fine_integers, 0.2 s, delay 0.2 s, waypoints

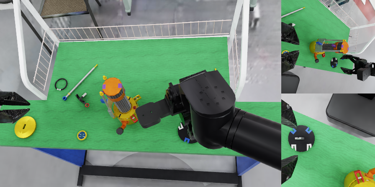R 395 -182 88, -1 5 -100, 90 43 1, 61. L 365 230 263, 26 -73 -64, -94 -33 0, 15. Camera 160 -200 874, 38 19 -91, 10 -98 -16
39528,-18232,8766,-16536,-26263,-570,6114,36508,22967,26268,20178,-14250,9453,1537

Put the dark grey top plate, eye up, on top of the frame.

39225,-19262,7865,-16479,-26670,-234,6146,36519,22986,26322,20094,-14307,9437,1594
